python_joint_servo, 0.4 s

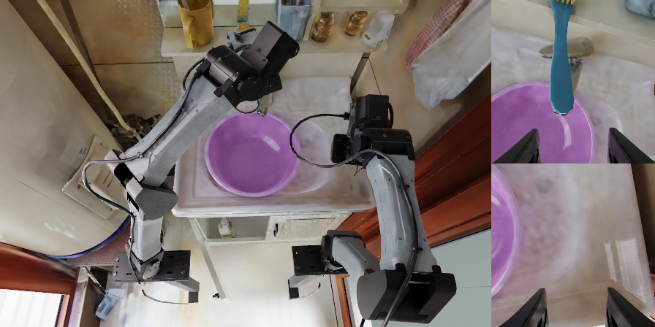R joints -5 59 60 -64 2 4, 237 -279 190, 44 -8 -89, -17 -99 0, 40. L joints -50 113 135 -74 -28 -53, 361 -54 331, 71 -11 -69, 12 -95 27, 46. Camera -124 -14 847, 46 -1 -89, -4 -100 -1
right.servo_j([-0.094, 1.037, 1.048, -1.118, 0.039, 0.064])
right.gripper.move(0.040)
left.servo_j([-0.868, 1.969, 2.348, -1.285, -0.495, -0.934])
left.gripper.move(0.046)

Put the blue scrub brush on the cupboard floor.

right.gripper.move(0.041)
left.servo_j([-0.814, 2.006, 2.285, -1.209, -0.476, -0.898])
left.gripper.move(0.045)
